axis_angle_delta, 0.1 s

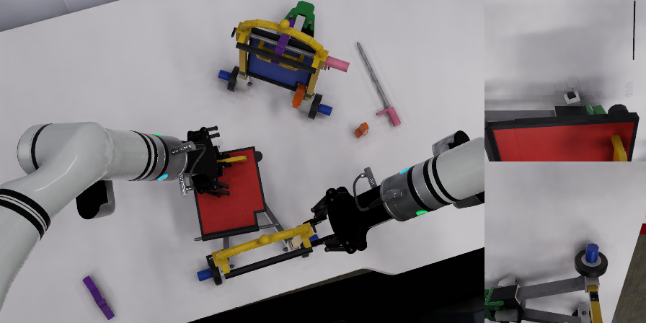R 253 -85 142, -1 64 -77, -100 -4 -2, 23. L 391 16 122, 6 -50 -86, 99 -9 12, 6. Camera 163 50 978, 25 -7 -97, -27 -96 0

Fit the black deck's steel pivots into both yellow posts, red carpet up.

right position: -0.1 0.9 -0.9; rotation: 0.64 0.31 -0.70 0.2; gripper: 2.2
left position: 0.1 -0.1 0.2; rotation: -0.90 -0.40 0.17 0.2; gripper: 0.0
